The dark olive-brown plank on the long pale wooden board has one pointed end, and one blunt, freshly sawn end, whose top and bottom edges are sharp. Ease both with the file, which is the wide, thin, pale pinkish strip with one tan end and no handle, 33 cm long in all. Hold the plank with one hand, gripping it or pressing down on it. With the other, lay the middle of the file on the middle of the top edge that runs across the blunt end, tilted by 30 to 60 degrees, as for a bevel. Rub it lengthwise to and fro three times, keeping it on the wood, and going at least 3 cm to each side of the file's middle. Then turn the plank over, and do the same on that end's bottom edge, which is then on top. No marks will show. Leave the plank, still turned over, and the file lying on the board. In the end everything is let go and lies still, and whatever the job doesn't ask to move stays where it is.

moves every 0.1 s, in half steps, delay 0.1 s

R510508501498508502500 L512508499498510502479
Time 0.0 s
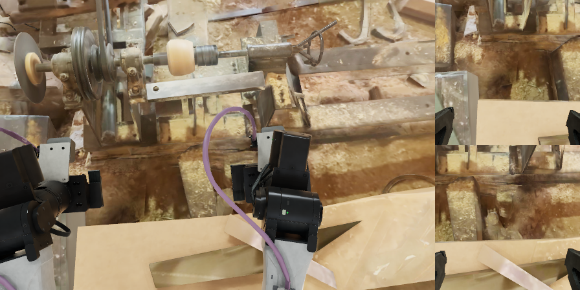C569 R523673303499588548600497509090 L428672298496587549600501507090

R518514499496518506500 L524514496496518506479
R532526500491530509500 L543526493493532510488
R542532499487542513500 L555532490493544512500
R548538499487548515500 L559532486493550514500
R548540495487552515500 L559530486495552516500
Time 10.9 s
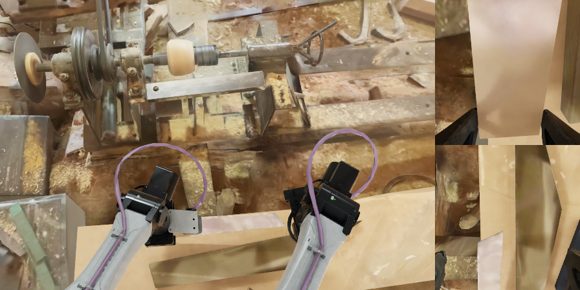C569 R543710282499600504518504402090 L463729282507600498512498401049

R416524470493504516500 L440470496506478478490
R416524470493506518500 L438470498508478478490
R418526468493506518500 L450472500507480482490
R418528468493506518500 L460474503509484487490
R420530468493506516500 L486478503507494488490
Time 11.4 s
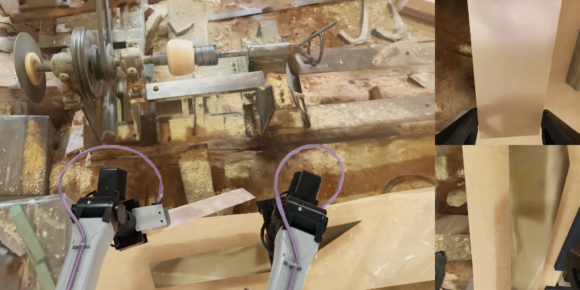C569 R527715276491600500520502402090 L448727281513599502532497405049

R420532470493508516500 L502480504507500488490
R424534475493508516500 L512480505509502491490
R426536475495508514500 L514480507509502491490
R432542475495508514500 L512482507509502491490
R439544478497510512500 L512482507509502491490
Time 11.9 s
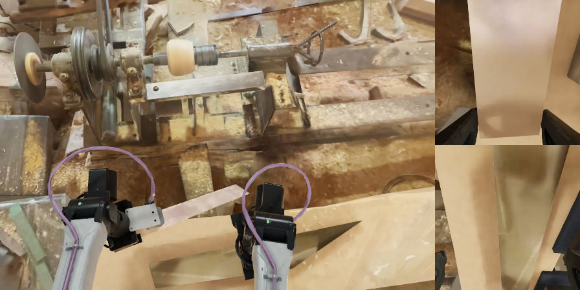C569 R512723269483598496522500402090 L447727281515599502533497405049

R459532487497510510500 L510482507507502492490
R472534494500510506500 L508486505504502496490
R480534497500508504500 L504492504
R482536493500506504500 L502494506
R486530495 L499494508
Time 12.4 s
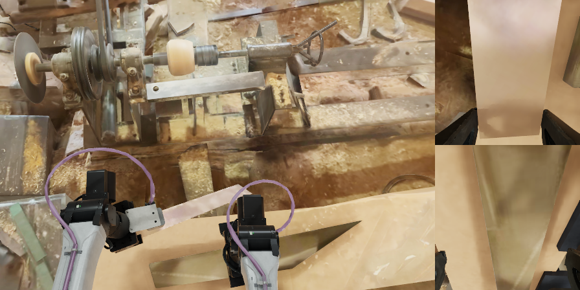C569 R507731265480598495519499402090 L448725281518598503532497405049

R490520501 L499494508
R490516501 L500496506
R492516499
R492518495
R492518493
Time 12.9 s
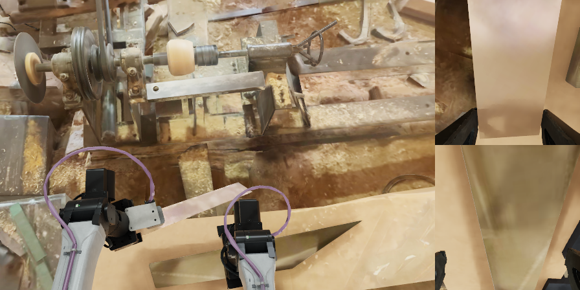C569 R506735265479598497517500401090 L448724282518598505532499405049

R492518493
R492514495
R494508498
R494502500
R494500498
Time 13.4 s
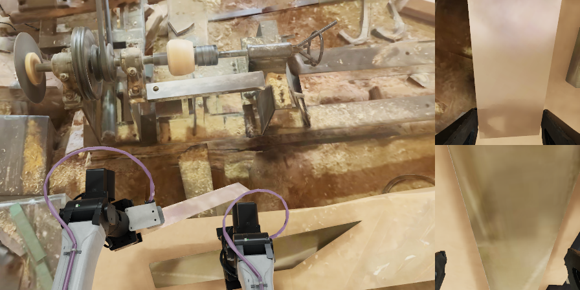C569 R505737265479598497517501401090 L448724282518598505532499405049

R494500496
R496500496
R496502496
R498502496
R498502496
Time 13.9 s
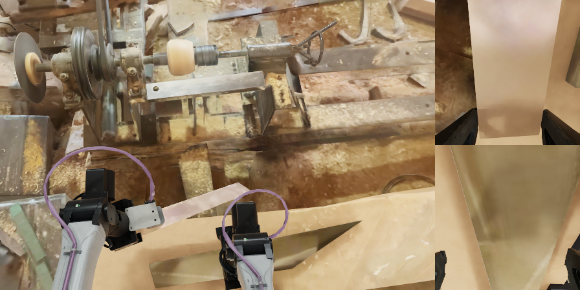C569 R505737265479598497517501401090 L448724282518598505532499405049

hold
hold
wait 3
R502506498
R504510496
R502516496
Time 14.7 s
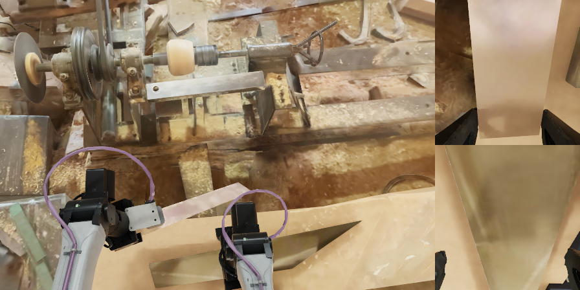C569 R505738264479598495517499401090 L448724282518598505532499405049

R500516500
R498516502
R500512506
R497514508
R497514510506502500500
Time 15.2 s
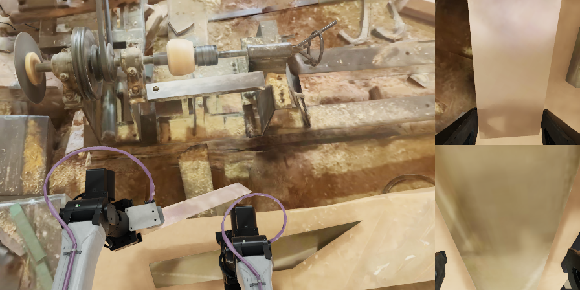C569 R505741262479598494517498401090 L448724282518598505532499405049

R495516508506502500500
R495516508506502500500
R495514510506500500500
R495514510
R495514508
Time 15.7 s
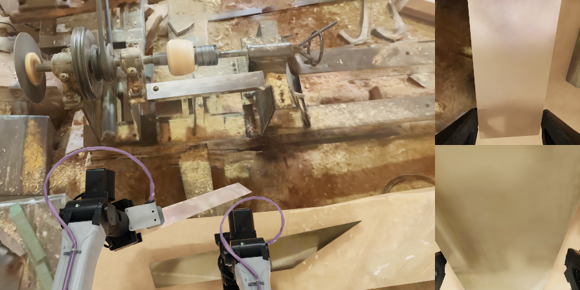C569 R504744262479598495517498401090 L448724282518598505532499405049

R496516504502500500500
R498516504
R498516504
R498510506
R497504508
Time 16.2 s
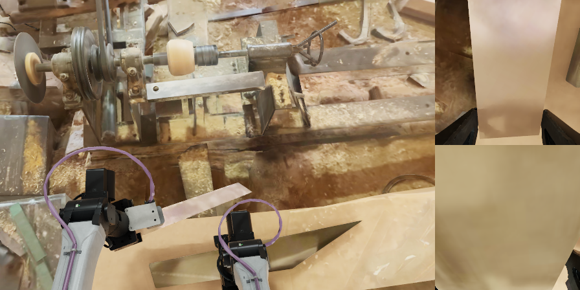C569 R503748260479598494517497402090 L448724282518598505532499405049

R497500510
R499500510
R499500508
R500500506
hold
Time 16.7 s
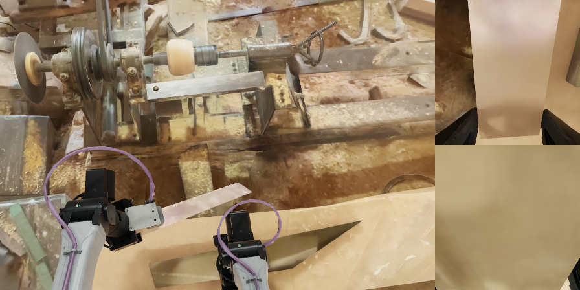C569 R503748261479598495517499401090 L448724282518598505532499405049

hold
R500498502498500500460
R500498502498500500460
R500498498498500500460
R500498500498500500460
